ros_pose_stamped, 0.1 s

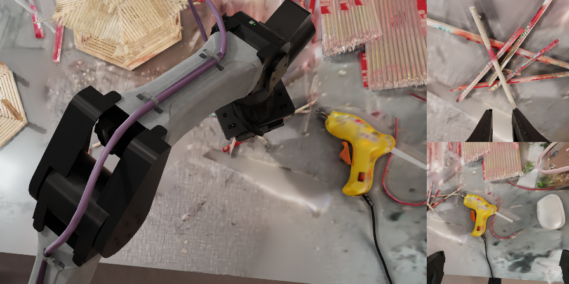R 273 -278 307, 45 1 -89, -2 -100 -3, 90. L 336 -40 51, -1 -6 -100, 37 -93 6, 16. Camera 9 -8 867, 35 3 -94, 2 -100 -3
right_pose: {position: {x: 0.2727, y: -0.2778, z: 0.3073}, orientation: {x: -0.973, y: 0.015, z: -0.229, w: 0.011}}
right_gripper: {position: 0.0896}
left_pose: {position: {x: 0.3361, y: -0.0402, z: 0.0509}, orientation: {x: 0.982, y: 0.188, z: -0.011, w: 0.030}}
left_gripper: {position: 0.0157}

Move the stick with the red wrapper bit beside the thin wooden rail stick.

right_pose: {position: {x: 0.2727, y: -0.2777, z: 0.3074}, orientation: {x: -0.973, y: 0.015, z: -0.230, w: 0.011}}
left_pose: {position: {x: 0.3377, y: -0.0467, z: 0.0476}, orientation: {x: 0.937, y: 0.349, z: -0.028, w: 0.010}}
left_gripper: {position: 0.0156}
